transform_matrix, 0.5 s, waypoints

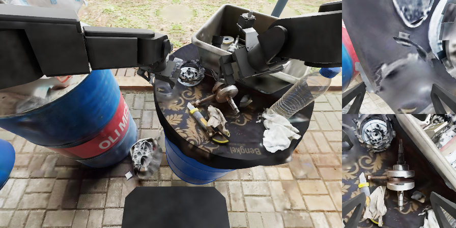R 527 -156 138, 39 13 -91, 31 -95 0, 98. L 609 66 12, 7 -3 -100, -38 -93 0, 95. Base. Camera 219 25 449, 50 0 -87, 0 -100 0
right matrix: 0.870 0.307 0.386 0.527 0.279 -0.952 0.129 -0.156 0.407 -0.005 -0.913 0.138; gripper: 0.098
left matrix: 0.923 -0.378 0.074 0.609 -0.376 -0.926 -0.034 0.066 0.081 0.004 -0.997 0.012; gripper: 0.095
base: 0.000 0.000 0.000

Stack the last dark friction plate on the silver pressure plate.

right matrix: 0.876 0.298 0.379 0.527 0.267 -0.954 0.133 -0.156 0.402 -0.015 -0.916 0.137; gripper: 0.100
left matrix: 0.925 -0.374 0.069 0.605 -0.373 -0.927 -0.030 0.071 0.076 0.002 -0.997 0.043; gripper: 0.079
base: 0.000 0.000 -0.001
